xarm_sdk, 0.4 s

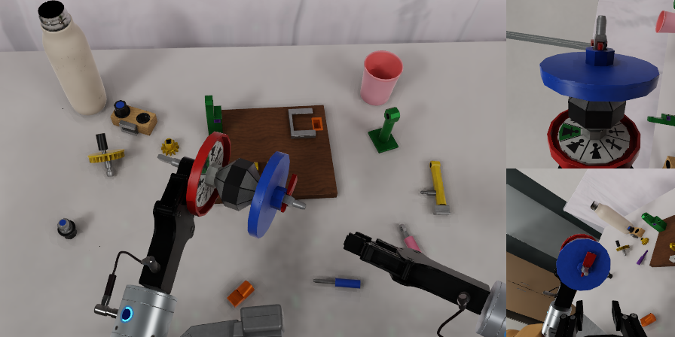R 397 -86 223, 55 83 -12, 40 -38 -83, 34. L 495 96 226, 94 -29 18, 14 -13 -98, 20. Camera 172 42 774, 51 -3 -86, -6 -100 0
right.set_servo_cartesian([396.8, -86.3, 223.1, -98.2, -32.6, -29.2])
right.set_gripper_position(407)
left.set_servo_cartesian([494.6, 96.3, 226.0, -79.9, -4.6, -108.1])
left.set_gripper_position(238)

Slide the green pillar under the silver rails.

right.set_servo_cartesian([427.3, -133.9, 195.7, -104.4, -40.7, -26.2])
right.set_gripper_position(415)
left.set_servo_cartesian([535.6, 71.5, 204.5, -89.0, -4.7, -102.5])
left.set_gripper_position(0)
